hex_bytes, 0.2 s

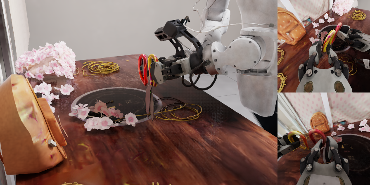R 8 286 886, -88 -3 -47, -45 31 83, 12. L 49 267 790, -83 35 43, 48 7 87, 13. Camera 438, 0 38 92, 100 0 0

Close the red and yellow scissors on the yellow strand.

88281E7FA7F47FC8B7FFF8747F07C67DF89A795FFF
